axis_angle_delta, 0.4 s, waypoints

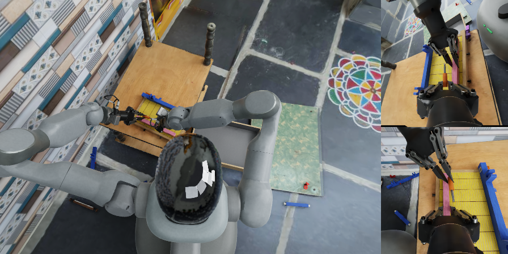R 388 208 398, 18 48 -86, 94 -35 0, 18. L 418 266 440, 35 -58 -73, -81 20 -55, 13. Camera -41 0 1533, 36 2 -93, 9 -100 2

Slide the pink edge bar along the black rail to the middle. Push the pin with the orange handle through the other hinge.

right position: -0.1 -0.1 0.1; rotation: 0.99 0.12 0.02 0.5; gripper: 3.2
left position: 0.0 0.0 0.0; rotation: 0.64 0.51 -0.58 0.1; gripper: 0.0
